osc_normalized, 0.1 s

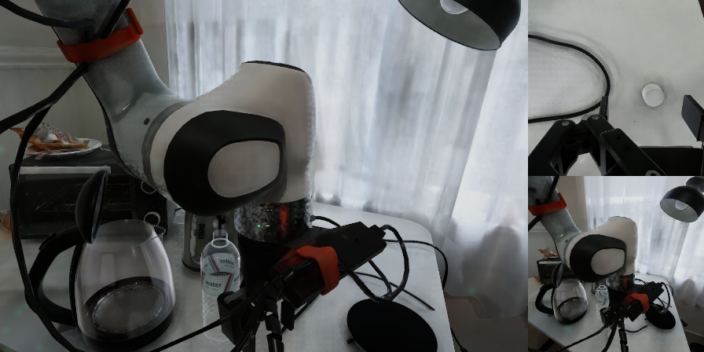R 371 -222 96, 0 -3 -100, -87 49 -2, 67. Camera 56 -310 440, 90 29 -33, 32 -95 4

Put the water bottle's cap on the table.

[-0.001, 0.000, 0.010, 0.007, -0.009, -0.004, -0.59]
